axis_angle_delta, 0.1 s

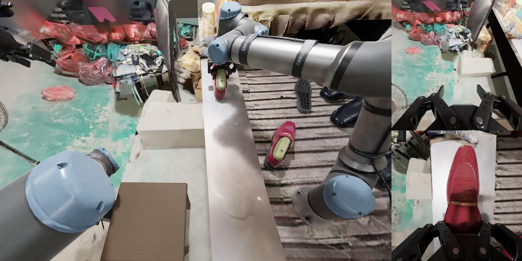R 577 -121 187, 7 1 -100, 3 -100 0, 71. L 370 524 414, 47 0 -88, -1 -100 0, 87. Camera -121 -19 752, 55 3 -83, 2 -100 -2

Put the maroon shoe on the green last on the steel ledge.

right position: -0.1 0.1 -0.6; rotation: -0.55 0.83 -0.12 0.3; gripper: 3.2
